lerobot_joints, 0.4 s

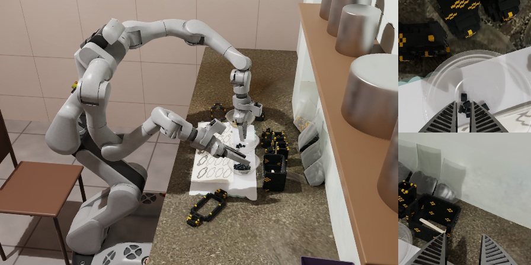R joints -56 6 -6 -140 -62 -64 59, 575 -198 211, 84 13 -53, 28 -93 22, 49. L joints -45 26 122 -63 -138 58 27, 575 177 57, 9 -1 -100, -27 -96 -2, 19. Camera 532 -1551 1262, -9 82 -56, 99 10 0
{"right_j1.pos": -55.6, "right_j2.pos": 6.1, "right_j3.pos": -5.6, "right_j4.pos": -140.2, "right_j5.pos": -62.2, "right_j6.pos": -64.2, "right_j7.pos": 59.3, "right_grip.pos": 40, "left_j1.pos": -44.9, "left_j2.pos": 26.5, "left_j3.pos": 122.0, "left_j4.pos": -62.8, "left_j5.pos": -137.7, "left_j6.pos": 57.8, "left_j7.pos": 27.3, "left_grip.pos": 16}

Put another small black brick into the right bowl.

{"right_j1.pos": -55.6, "right_j2.pos": 6.1, "right_j3.pos": -5.6, "right_j4.pos": -140.2, "right_j5.pos": -62.2, "right_j6.pos": -64.2, "right_j7.pos": 59.3, "right_grip.pos": 41, "left_j1.pos": -40.2, "left_j2.pos": 20.7, "left_j3.pos": 122.0, "left_j4.pos": -51.9, "left_j5.pos": -131.8, "left_j6.pos": 59.5, "left_j7.pos": 19.4, "left_grip.pos": 14}
